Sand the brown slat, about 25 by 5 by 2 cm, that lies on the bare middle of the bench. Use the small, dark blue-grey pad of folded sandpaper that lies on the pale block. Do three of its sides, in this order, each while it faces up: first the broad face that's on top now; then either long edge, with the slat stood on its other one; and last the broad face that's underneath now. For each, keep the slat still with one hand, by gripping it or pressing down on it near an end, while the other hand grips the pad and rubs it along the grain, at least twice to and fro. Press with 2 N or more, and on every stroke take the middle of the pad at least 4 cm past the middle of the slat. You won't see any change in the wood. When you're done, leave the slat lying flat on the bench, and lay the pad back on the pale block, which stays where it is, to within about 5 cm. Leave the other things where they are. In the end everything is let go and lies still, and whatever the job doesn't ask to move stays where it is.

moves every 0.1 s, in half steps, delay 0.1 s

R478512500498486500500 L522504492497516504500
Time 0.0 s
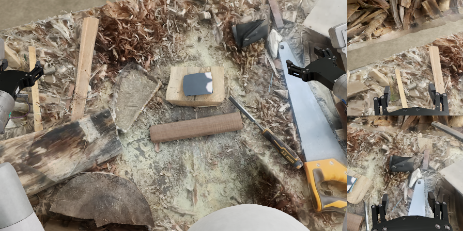C574 R579742357463560570589502545071e597732237 L415738353504558581600502494071e438725230

R457524500496470497500 L546508482493530505500
R453528501494464497500 L558516473491536506500
R457524502494466497500 L568516473493536507500
R457522502497466495500 L573518471492536509500
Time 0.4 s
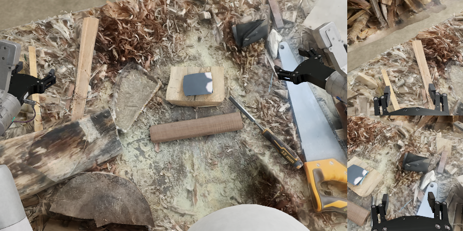C574 R570747357448563558576503565071e604729242 L427740348521562575595505470071e432722226

R457522502497466495500 L575518470492536509500
R457522502494466497500e548472548 L573520469493536507500
R456520504496464497500e549466554 L571522469493536507500
R462524505497466493500 L571520471493536507500
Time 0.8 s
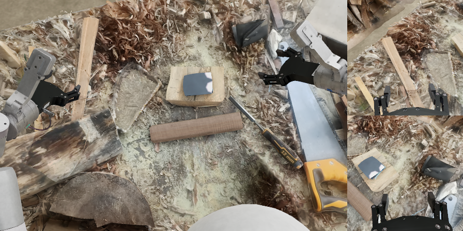C574 R561751356437565543560504580071e610726250 L440744343534567566585507449071e427720224

R458522504495466495500 L570520473493538507500
R456518504496466497500e522464567 L570522473493538507500
R458516506496466497500e519460569 L568524473492536509500
R462518507497466493500 L568526473492536509500e475472524
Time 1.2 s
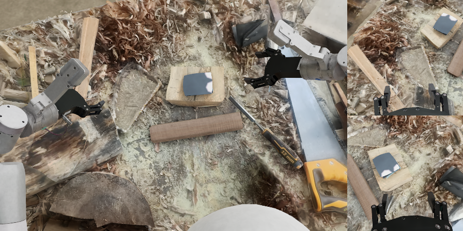C574 R551756356430568524537506593071e614720262 L456749337547572550568507427071e424716226

R456512508497466495500 L568528473493536507500e474470528
R454512507496466497500 L560532473492534509500
R452512507496466497500e477460575 L564532474491536506500
R450510507496466497500e473454576 L566534476493536507500
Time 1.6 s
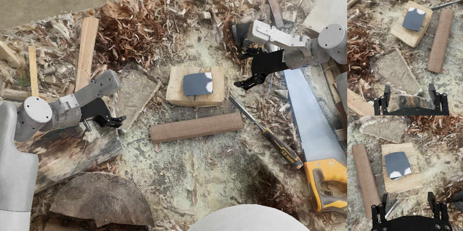C574 R542761355429570503512509599071e611714276 L470755331555577532546505411071e421712232

R457510510499466496500 L566536476493536507500e497478548
R449506509498466498500 L566542474491538506500e498474553
R449506509496466497500 L553546480492536509500
R451504511499480496500e453442562 L548542483497520504500
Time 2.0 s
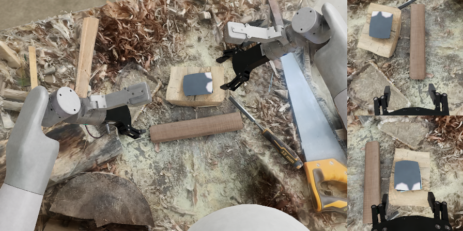C574 R532765354431570482487512598071e604705290 L483763325557581512520501402071e421709241

R450502517503494494500 L543540486
R458502506 L527532487e495492505
R471504501 L520520490e488484510
R489502502 L498510498
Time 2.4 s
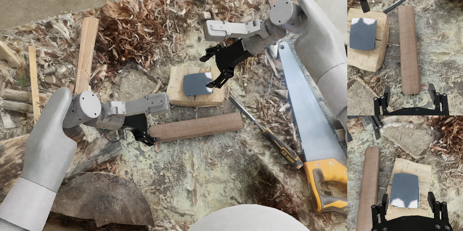C574 R523765356433571479482512598071e596698298 L491770322558581509515500401071e424710244

R496500501e503492505
Re506492503
R504500503
hold
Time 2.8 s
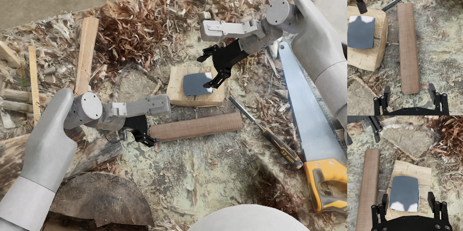C574 R521765356433571478481512597071e595698298 L491771322557582509515500401071e423709244

hold
hold
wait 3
R484514487506508501500 L505532495
R466528473512516502500 L510562490
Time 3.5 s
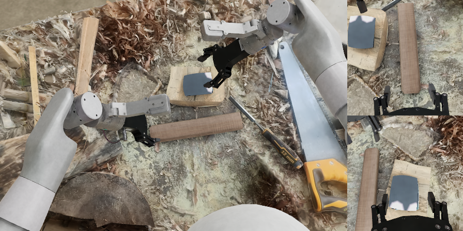C574 R521766357433572481483511598071e596698298 L491772322557582509515501401071e423709244

R479542470506510501500 L509564485
R496544481 L505548493
R499534496 L502534498
R499526496 L500526498e503498507
